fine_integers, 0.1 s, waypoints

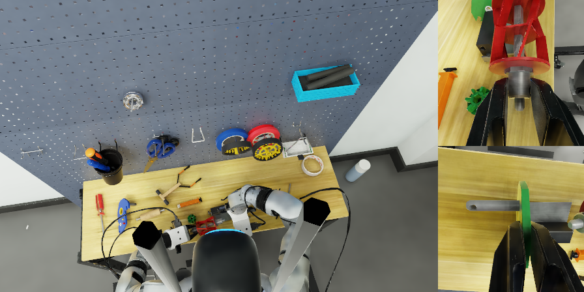R 245 -58 83, -4 -1 -100, -22 98 0, 6. L 209 83 48, 35 -80 -49, -94 -29 -20, 18. Camera 6 17 1128, 43 -3 -90, -4 -100 1
24502,-5818,8330,3427,-30860,110,600,20949,8315,4760,18285,-15247,12502,1785

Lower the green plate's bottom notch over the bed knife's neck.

24695,-5706,7758,3274,-30945,54,0,20929,8377,4697,18288,-15170,12573,328
